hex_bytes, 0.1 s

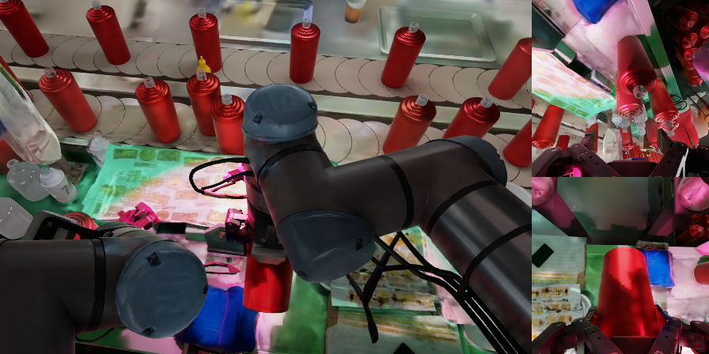R 9 553 229, -2 100 -7, -99 -1 12, 81. L -264 491 227, -59 66 47, -65 -5 -75, 88. Camera 770, 0 82 57, 100 0 0

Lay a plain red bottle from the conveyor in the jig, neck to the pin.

83086585880584E80886E79D813840832838829000
